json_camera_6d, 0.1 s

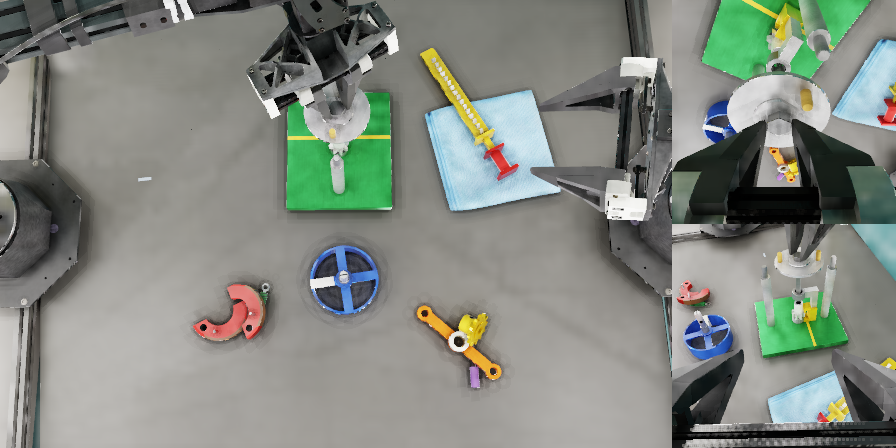R 218 -88 601, -91 -8 41, 17 -97 19, 62. L -2 -139 672, 14 36 92, 87 -49 5, 17. Camera 805, -3 -20 -98
{"right": {"position": [0.218, -0.088, 0.601], "rotation": [-0.377, -0.246, -0.893, 0.173, -0.966, 0.193], "gripper": 0.062}, "left": {"position": [-0.002, -0.139, 0.672], "rotation": [-0.467, -0.797, 0.383, 0.873, -0.485, 0.055], "gripper": 0.017}}

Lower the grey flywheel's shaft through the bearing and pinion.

{"right": {"position": [0.218, -0.088, 0.601], "rotation": [-0.377, -0.246, -0.893, 0.173, -0.966, 0.193], "gripper": 0.062}, "left": {"position": [-0.001, -0.136, 0.687], "rotation": [-0.469, -0.798, 0.379, 0.874, -0.480, 0.072], "gripper": 0.000}}
